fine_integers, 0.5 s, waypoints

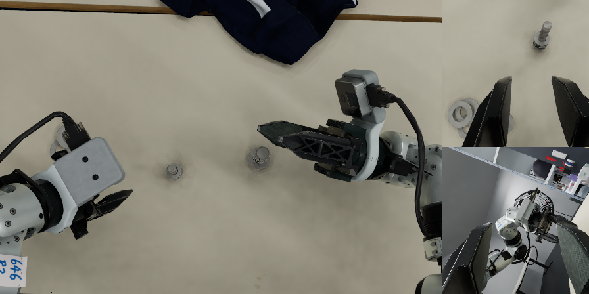R 321 -52 158, 18 91 37, 32 30 -90, 52. L 285 135 81, 28 -51 -81, -88 -48 0, 31. Camera 241 10 683, 13 0 -99, -3 -100 0
32057,-5158,15787,-11959,-349,-4013,5179,28520,13537,8136,23418,-13949,7512,3138

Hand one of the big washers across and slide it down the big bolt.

32073,-5163,15796,-11971,-356,-4026,5302,29019,18807,6259,23339,-13846,7443,3952
